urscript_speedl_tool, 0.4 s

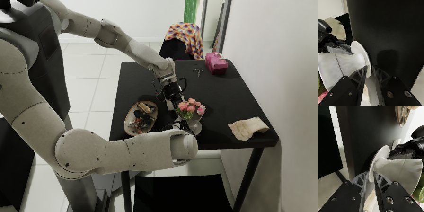R 133 699 654, 24 61 76, -11 -76 64, 13. L 117 698 780, 36 63 -69, -6 76 65, 14. Camera 721, 0 63 77, 100 -1 0

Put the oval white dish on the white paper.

speedl(in_tool([-0.003, 0.002, -0.030, 0.01, -0.01, 0.00]), a=5) # right
rq_move(198) # right
speedl(in_tool([0.000, -0.005, -0.028, -0.01, 0.01, 0.00]), a=5) # left
rq_move(197) # left
